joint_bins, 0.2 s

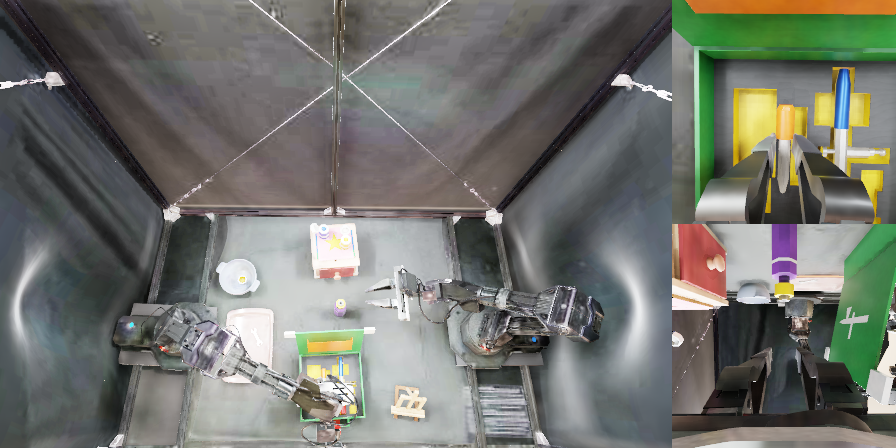R joints -28 -19 62 -51 -38 35, 79 -100 186, -2 97 -26, -100 -2 0, 24. L joints -23 35 -14 14 82 58, -136 29 59, 33 5 -94, 7 -100 -3, 11. Camera -204 20 1248, 43 -2 -90, 0 -100 2

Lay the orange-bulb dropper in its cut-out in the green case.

128 128 128 128 128 128 98 128 127 129 128 126 128 0
